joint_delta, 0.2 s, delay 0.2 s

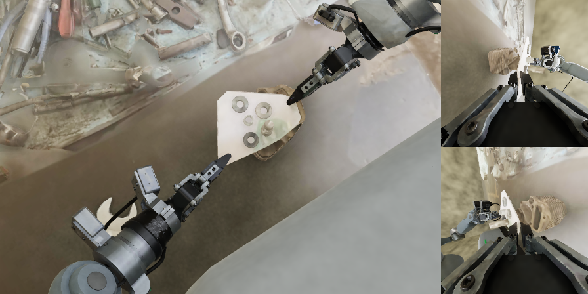R joints -16 29 -84 75 102 -22 -49, 246 -187 130, -5 87 -49, 5 -49 -87, 8. L joints 75 -55 12 -87 -84 28 22, 226 -48 127, 22 -91 -35, 7 -35 94, 7. Camera 110 36 1178, 13 -8 -99, -55 -84 0

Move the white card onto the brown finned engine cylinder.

R486494498475500517477494 L454484556534488481504493
